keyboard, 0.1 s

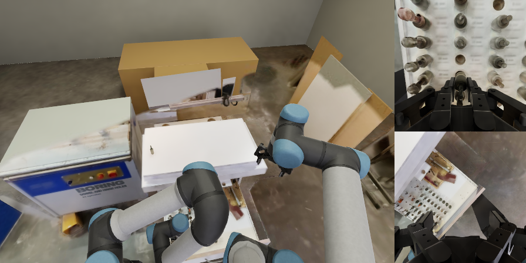R 295 674 432, 0 100 -3, 77 -2 -63, 85. L -73 1212 309, 0 100 0, 98 0 19, 17. Camera 987, 0 73 69, 100 0 0

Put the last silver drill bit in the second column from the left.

L> f1 x17
